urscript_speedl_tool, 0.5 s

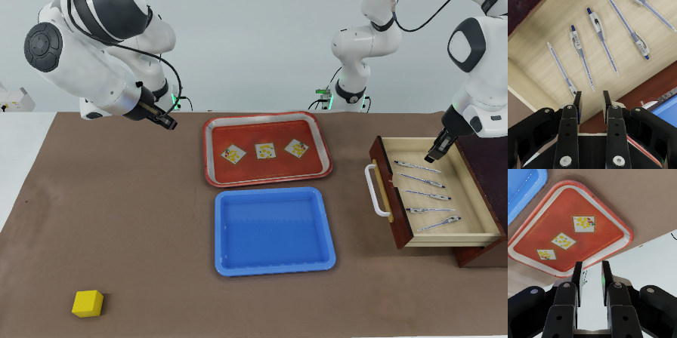R -199 567 552, 30 87 40, -79 0 61, 20. L 476 633 514, -3 100 4, -62 1 -78, 28. Camera 875, 2 81 59, 100 -2 0

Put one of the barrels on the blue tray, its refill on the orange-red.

speedl(in_tool([-0.068, -0.050, 0.056, 0.23, -0.25, 0.32]), a=5) # right
rq_move(197) # right
speedl(in_tool([0.025, -0.008, 0.082, 0.00, 0.06, -0.37]), a=5) # left
rq_move(174) # left
